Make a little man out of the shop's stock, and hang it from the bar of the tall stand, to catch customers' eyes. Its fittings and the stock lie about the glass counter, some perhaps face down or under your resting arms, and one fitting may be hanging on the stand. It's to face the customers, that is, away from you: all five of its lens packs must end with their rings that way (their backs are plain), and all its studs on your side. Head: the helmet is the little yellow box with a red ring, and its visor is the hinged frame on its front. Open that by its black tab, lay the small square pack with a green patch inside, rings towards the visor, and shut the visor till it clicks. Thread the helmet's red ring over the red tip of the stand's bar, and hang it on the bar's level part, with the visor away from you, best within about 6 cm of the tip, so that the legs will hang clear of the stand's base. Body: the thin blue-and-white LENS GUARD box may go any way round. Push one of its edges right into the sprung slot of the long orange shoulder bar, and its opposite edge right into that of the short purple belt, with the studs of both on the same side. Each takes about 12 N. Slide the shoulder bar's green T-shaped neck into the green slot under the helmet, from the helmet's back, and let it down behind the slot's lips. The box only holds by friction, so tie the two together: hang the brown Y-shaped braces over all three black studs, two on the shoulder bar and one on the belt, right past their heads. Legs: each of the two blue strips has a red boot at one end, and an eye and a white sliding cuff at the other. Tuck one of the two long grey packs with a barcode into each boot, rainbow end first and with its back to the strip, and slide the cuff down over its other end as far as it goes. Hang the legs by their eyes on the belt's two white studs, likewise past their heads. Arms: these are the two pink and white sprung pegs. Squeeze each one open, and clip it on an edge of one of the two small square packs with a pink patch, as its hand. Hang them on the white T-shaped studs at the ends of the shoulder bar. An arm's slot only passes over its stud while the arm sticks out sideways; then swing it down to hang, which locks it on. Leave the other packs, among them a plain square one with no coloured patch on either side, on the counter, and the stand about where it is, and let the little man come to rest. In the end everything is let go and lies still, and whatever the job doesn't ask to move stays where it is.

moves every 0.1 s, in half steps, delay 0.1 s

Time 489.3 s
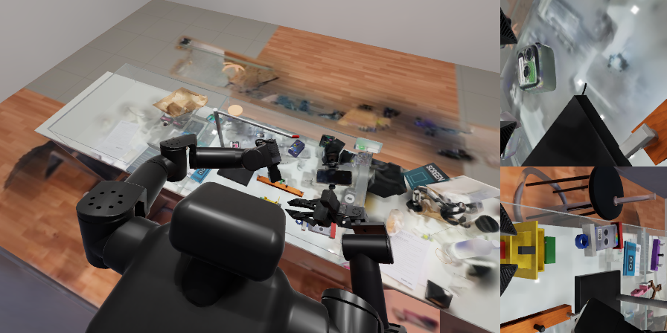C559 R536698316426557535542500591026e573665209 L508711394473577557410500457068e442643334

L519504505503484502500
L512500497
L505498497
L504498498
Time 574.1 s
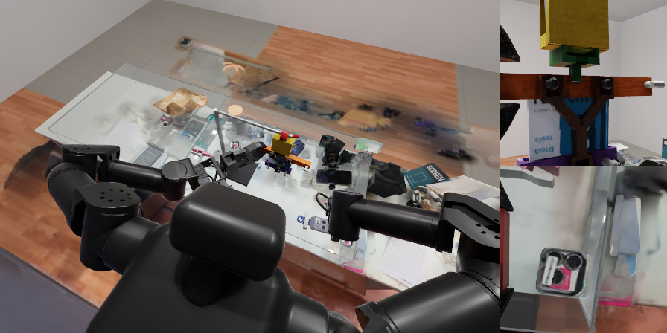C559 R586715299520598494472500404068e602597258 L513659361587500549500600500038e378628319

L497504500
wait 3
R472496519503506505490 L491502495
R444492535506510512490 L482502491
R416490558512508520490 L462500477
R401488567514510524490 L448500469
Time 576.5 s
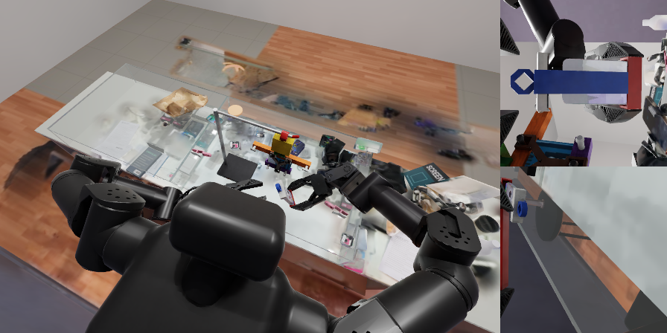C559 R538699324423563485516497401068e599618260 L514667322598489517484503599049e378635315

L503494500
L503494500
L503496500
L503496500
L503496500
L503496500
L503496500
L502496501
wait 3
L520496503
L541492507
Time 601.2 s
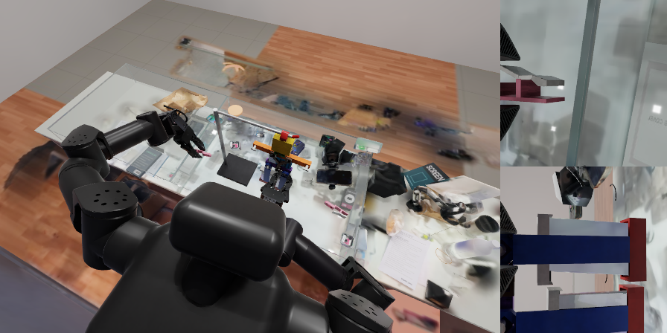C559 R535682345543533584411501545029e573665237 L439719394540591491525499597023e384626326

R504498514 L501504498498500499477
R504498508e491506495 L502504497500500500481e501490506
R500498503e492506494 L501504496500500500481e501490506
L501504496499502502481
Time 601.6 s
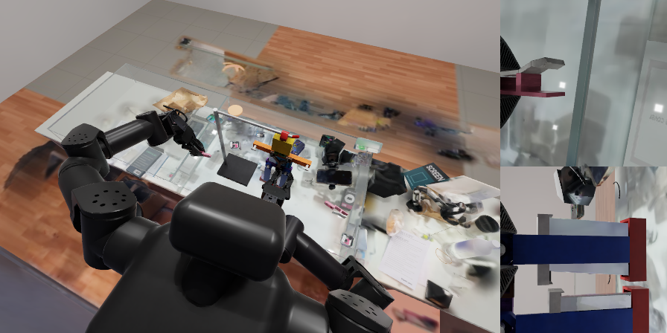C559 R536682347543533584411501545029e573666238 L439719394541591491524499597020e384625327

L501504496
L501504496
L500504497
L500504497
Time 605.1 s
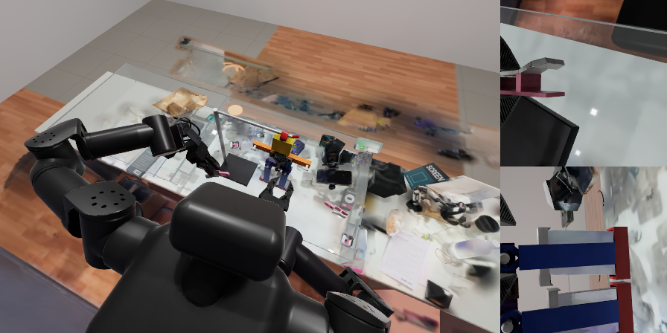C559 R536683334541541581414488550058e574665225 L471699353551584480511517598020e377617322

R596550428484524562507e550454389 L616458441495498491490
R605552425480530561500 L620468442493498489490
R605552425474534559500 L622476443492498488490e567556535
R601550427471538553500 L621486441492498488490e575566531
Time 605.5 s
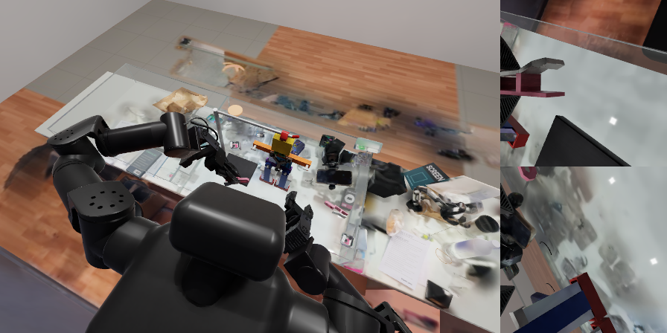C559 R554695319528571565439461569065e584655208 L493693342556580479508520598020e386623328

R603546431468540546500 L625498436489498488490
R599542433468544541500 L599504449492500491490
R601536437467550535500 L578502460493500492490
R596532441467554532500 L540502478495500496490
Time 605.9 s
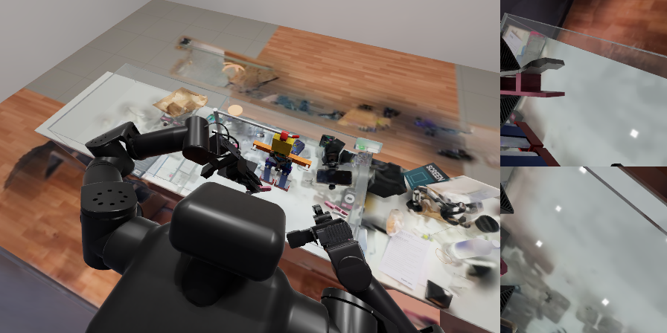C559 R572706304517592536479467592065e592644201 L513693333561575476507525597020e398633332

R598524447466556529500 L516498490
R595516451469558526500
R596510456471562523500
R576506468478552518500
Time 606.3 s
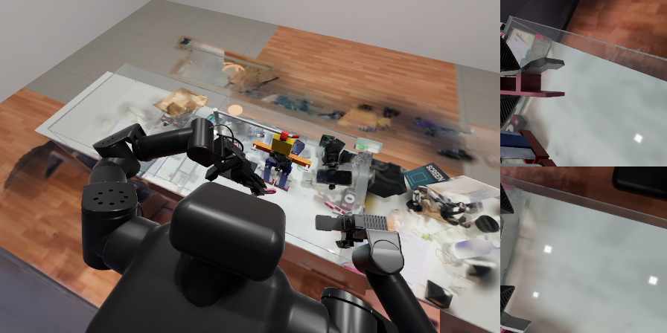C559 R590711291505600506525493597065e594642202 L514693331562575475508525596020e401635333

R560502479486542512500
R532498492495522506500e515482510
R512498502e515480504
R507496501
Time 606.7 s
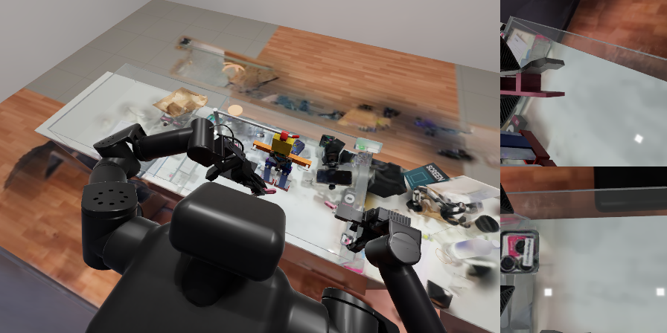C559 R598711288500600500542500591065e595642204 L514693331562575475508526596020e401635333

hold
hold
R502514501
R504530501
R503542500
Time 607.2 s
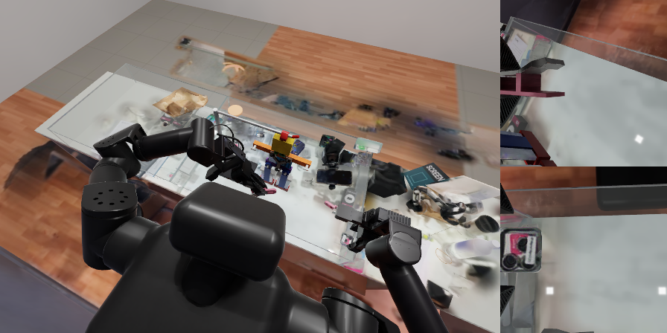C559 R598713289500600500542500591065e595641204 L515693331562575475508526596020e401635333

R501546498e503498505
R500538497e506494505
R505524497
R503514500
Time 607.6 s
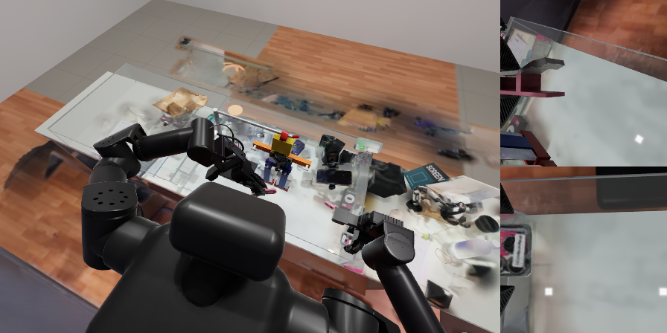C559 R598721288500600500542500591065e595642205 L515693331562574475508526596020e401635333

R499508502
R500504503500498500493
R502502501500498500493
R502500501500500500486
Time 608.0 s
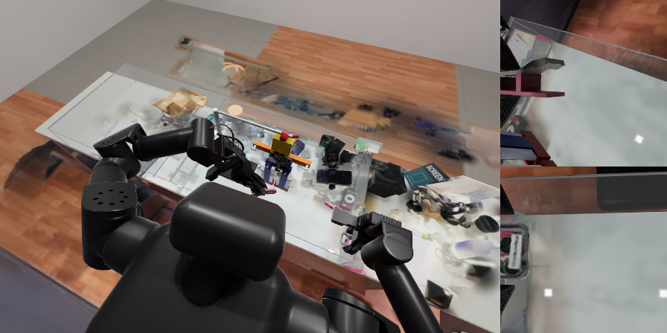C559 R598722288500600500541500591060e595642205 L515693331562574475508526596020e401635333

R502500501500500500486
R502500501500500500486
R502500501500500500486
R500500500500500500486
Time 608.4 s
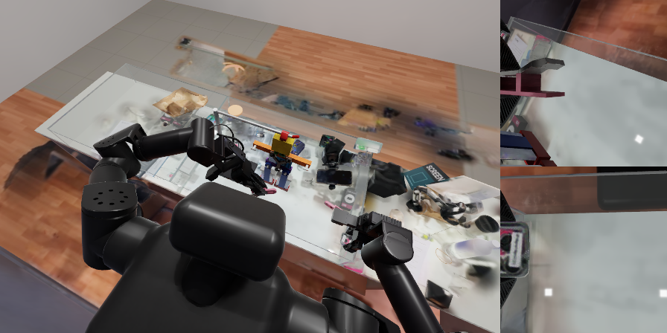C559 R598722288500600500541500591049e595642205 L515693331562574475508526596020e401635333

R500500500500500500493
R500500500500500500493
R500484500500500500493 L533506493501494493490
R500466500 L568514485500490484490
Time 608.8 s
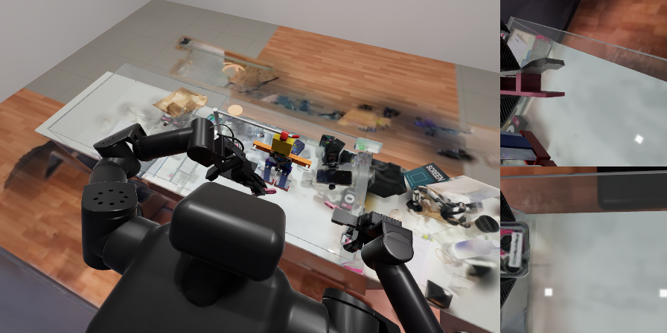C559 R598721288500600499541501591049e595641204 L517693332564573477507524597020e403637332

R488452508511488499490 L601522466496486479490
R473448514522476495490 L619526462496480476490
R451462517533462491490 L628516451490476471490
R433478521543450488490 L625512449487470472490
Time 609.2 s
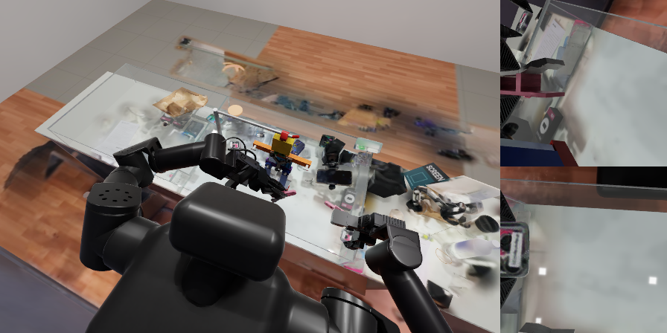C559 R593711293503598517525483595049e596634198 L541695327579560487497526597020e412649327

R423486513543446488490e500432439 L621488463478456480490
R424488509540446488490e489450443 L620466478468448485490
R424490509540446488490 L610448500469450488490
R426492513542446490490 L595452512471454495490
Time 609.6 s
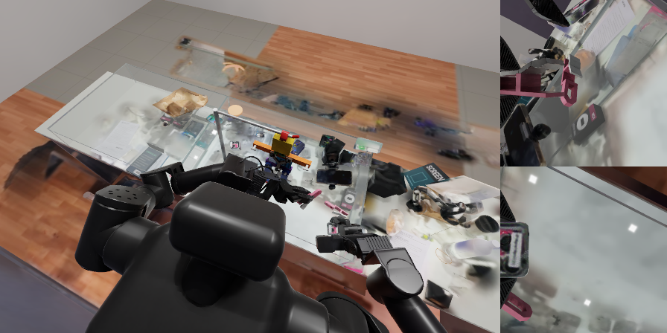C559 R578706300499586551483450585049e595625187 L565690325586550508467543584020e426663317

R426490516542448490490 L554468509484476498490
R431488517543448488490 L521486493495496496490
R429488518544448489490 L499504502
R431488519544448489490 L497504500e494492511
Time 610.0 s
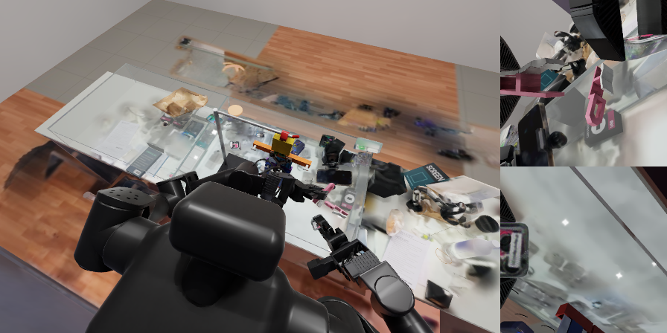C559 R562702305480565573450429549049e593623184 L572685327586549514460549577020e435666313

R439486523539452490490 L498504499e493490515
R452482528536456490490 L496506502
R491478531521476493490 L498504503
R525480530504494498490 L498504503
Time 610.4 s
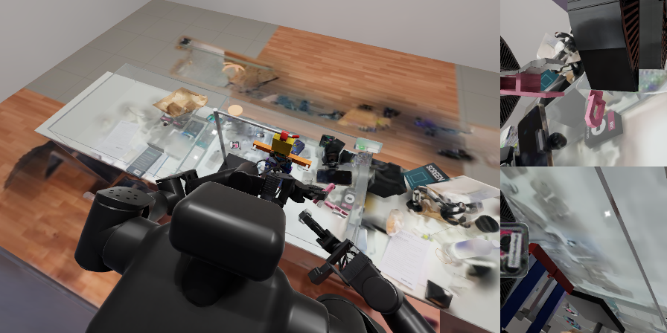C559 R553699310461548579436425515049e596623188 L572685326586549514460549577020e435665314

R522484520 L496504502
R510492510 L497504500
L497504500
L497504500
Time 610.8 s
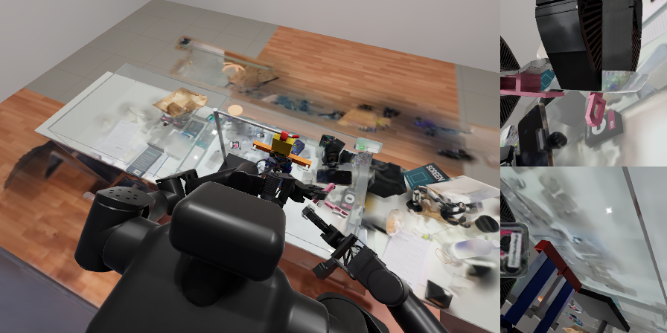C559 R555697313461548579435425514049e598622190 L572685327586549514460549577020e435665314

L497504500
L497504500
hold
hold
hold
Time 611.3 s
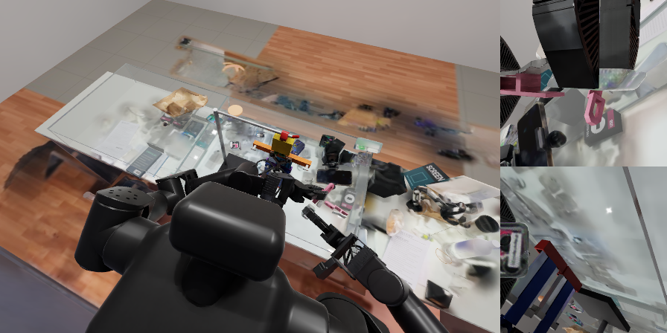C559 R555697313461548579436425514049e598622191 L572686327586549514459549577020e435665314

hold
R505500504
R509500507501500498490
R514496514
R516492515
R516488518
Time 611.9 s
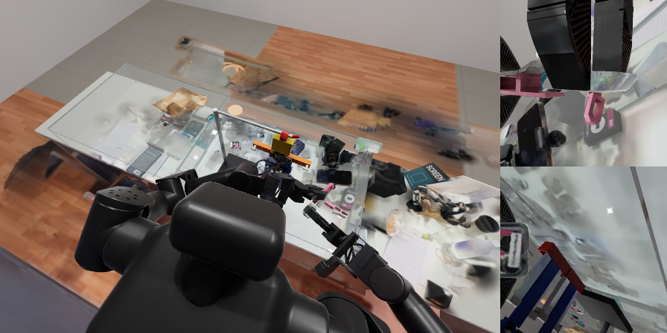C559 R558696315461548579435425514049e599622192 L571686327586549514459549577020e435665314

R516488518
R516488515
R514490514
R508494509
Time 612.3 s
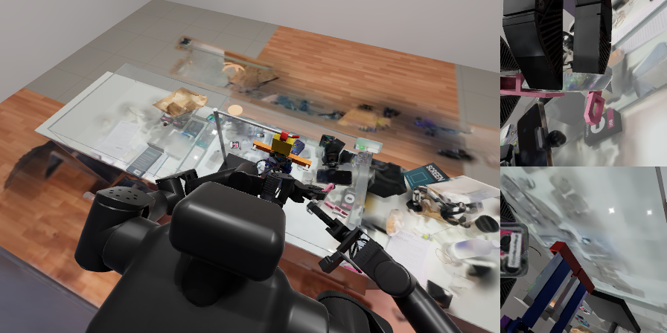C559 R560694318461548579435425514049e600621194 L571686327586549514459549577020e435665314

R503498505
hold
hold
hold
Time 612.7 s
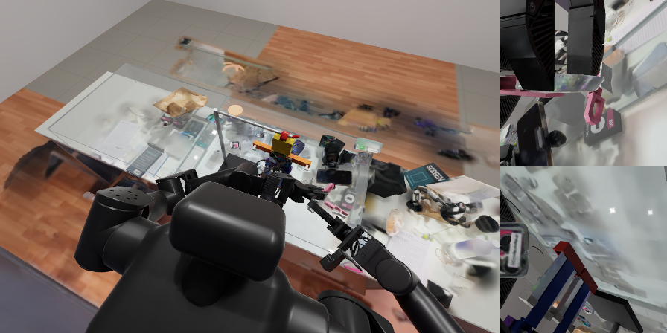C559 R561694318461548579435425514049e600622194 L571686327586549514459549577020e435665314

L500500500500500500514
L501498498
L502498497
L504496495500500500494
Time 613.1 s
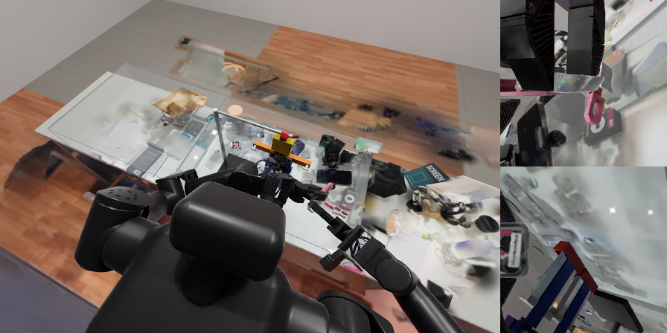C559 R561694318461548579435425514049e600622194 L571686327586549514459549577032e435665314

L504496495
L505496494500500500504e501492511
L504496495500500500517e499490514
L500498500502502501515
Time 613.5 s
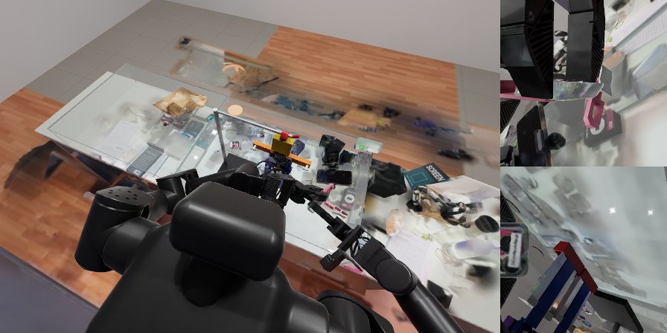C559 R561694318461548579435425514049e600622194 L572685325586549514459549577034e435664315

L499498502500500500509
hold
hold
hold
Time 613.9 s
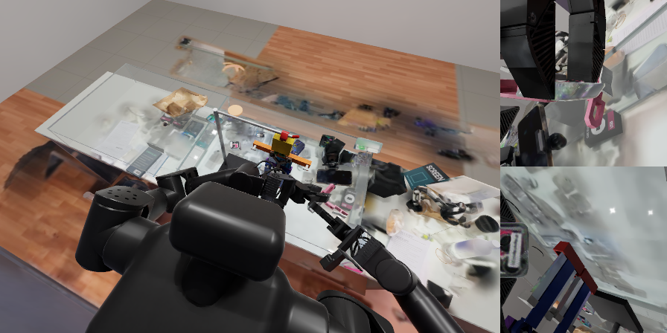C559 R561694318462548579435425514049e600622194 L572685326586549514459549577043e434664316

hold
L491494498
L480488497
L458476495
L439468493
L425474494507512488500
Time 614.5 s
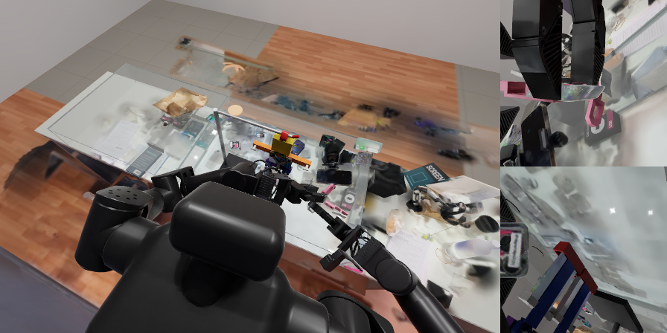C559 R561694318462548579435425514049e600622194 L564680324586549514459549577043e426663316

L420486495514524476500
R496494499487502510490 L412510502518530471500
R492488501474506520490 L416518500520534465500
R492476507462508529490 L433530498519530469500
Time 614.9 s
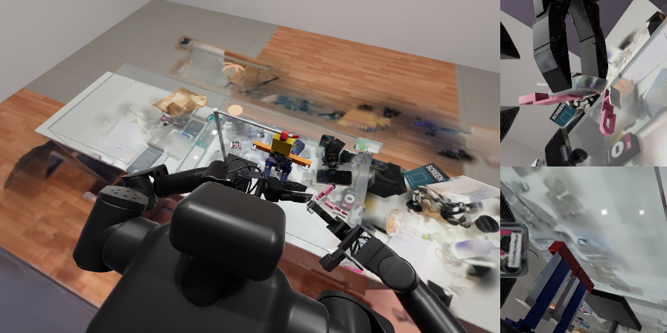C559 R559694318459553574442422524049e601622197 L550676322597524497492544589043e406660315

R488472508452510538490 L449538493514528476500
R492464517450512540490 L466532488513526477500
R491460521452512541490 L472530493514524476500
R489462520454512542490 L481524492509518482500
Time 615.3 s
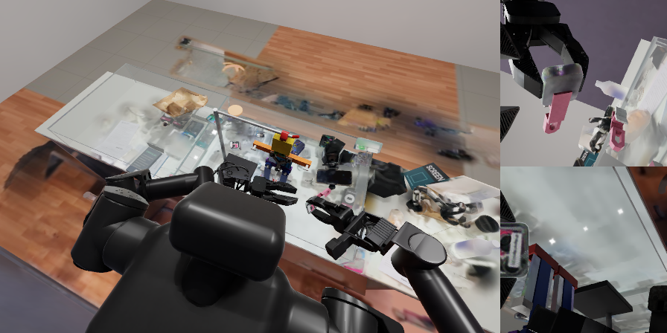C559 R556689317446565554469426559049e602628205 L542680320598505478519532593043e398658311

R486466517452512541490 L491520495505510491500
R486470514449512541490 L498508496502506494500
R484468513450514544490 L501504498
R484470510450514544490
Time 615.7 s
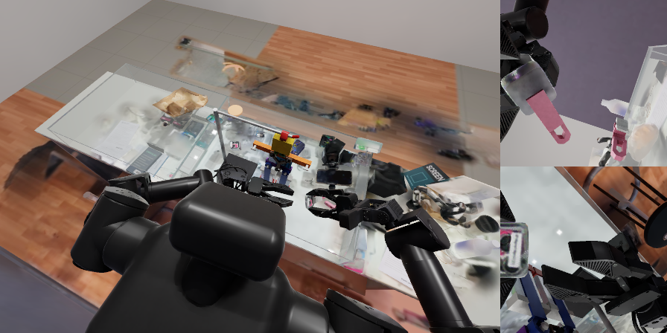C559 R553683319430562535498449586049e600636214 L540682320597501474524529593043e399659310

R484472508449512541490
R483472509448512543490
R484470510448512543490
R484472510448512543490
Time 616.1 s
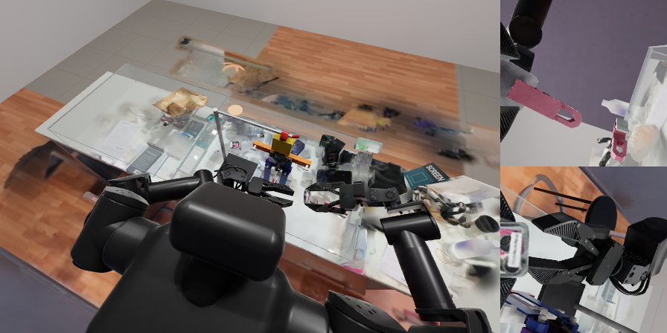C559 R549677319414547519516490598049e599641221 L540682319597501474525529593043e399660310

R485470509448512543490
R487476507457510535490
R491482505467508525490
R495490503483504512490
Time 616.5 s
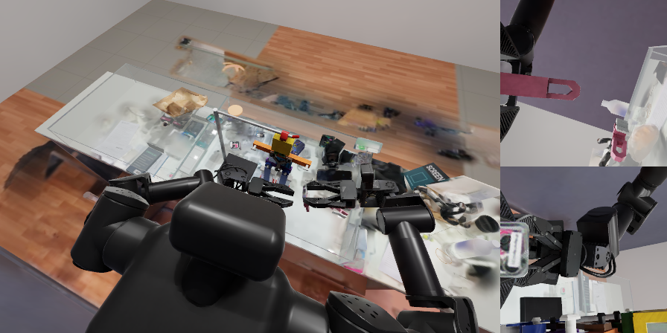C559 R546672320405529514522526594049e597643226 L540682319597501474525529593043e399660310

hold
hold
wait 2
L517502495500498500500
L533504488503496500500
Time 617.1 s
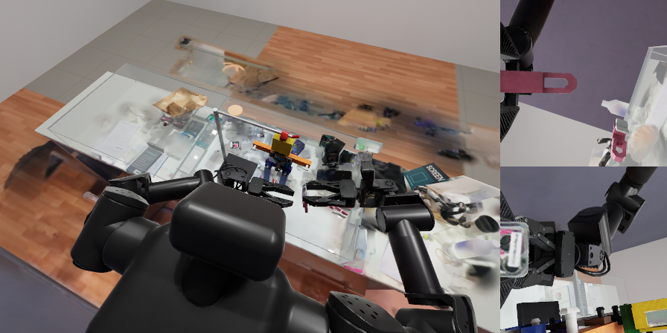C559 R546672321405528514522528593049e597643227 L541683319597501475524529593043e400660310

L542500485
L544498486
L536496493
L525496497
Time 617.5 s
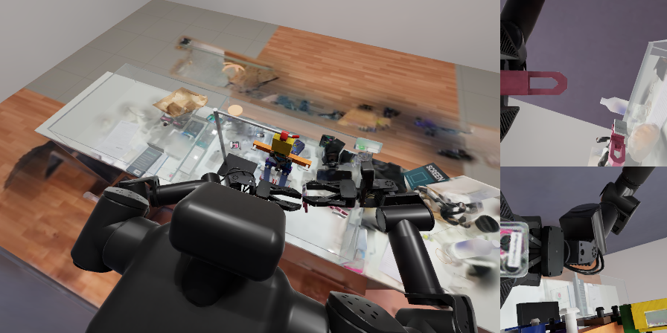C559 R546672321405528514522528593049e597643227 L549683316597501475523528593043e405663309

L513498500500498500460
L506498502500498500460
L502498501500500500468
L500496500501500498477
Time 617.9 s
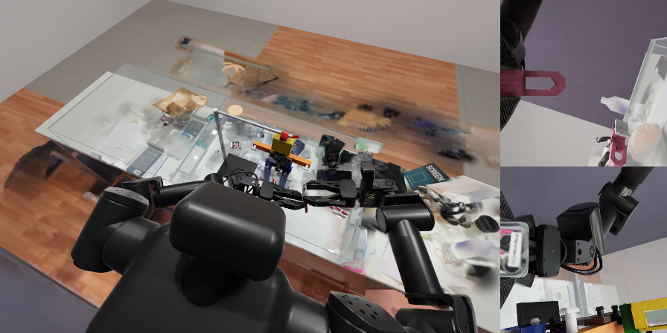C559 R546672321405528514522528593049e597643227 L551683316597502476523528593024e407664309

L500496500501500498477
L500496500500500500477
hold
hold
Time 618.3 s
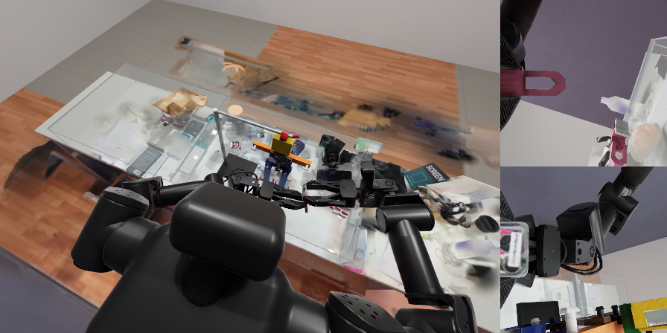C559 R546672321405528514522528593049e597643227 L551683316597502476523528593024e407664309

hold
hold
hold
hold
R501500498500500500516
